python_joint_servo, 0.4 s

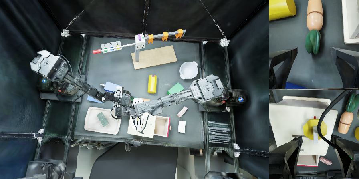R joints 19 31 -29 -1 88 20, -172 3 155, 0 -2 -100, 100 1 0, 57. L joints -21 8 45 -90 -24 85, -61 70 51, 15 -66 -73, -96 6 -26, 60. Camera -275 21 1054, 27 2 -96, 7 -100 0
right.servo_j([0.334, 0.533, -0.505, -0.010, 1.531, 0.348])
right.gripper.move(0.057)
left.servo_j([-0.367, 0.131, 0.794, -1.568, -0.416, 1.483])
left.gripper.move(0.060)

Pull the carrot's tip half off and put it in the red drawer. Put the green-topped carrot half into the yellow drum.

right.servo_j([0.291, 0.397, -0.432, 0.030, 1.510, 0.259])
right.gripper.move(0.058)
left.gripper.move(0.061)
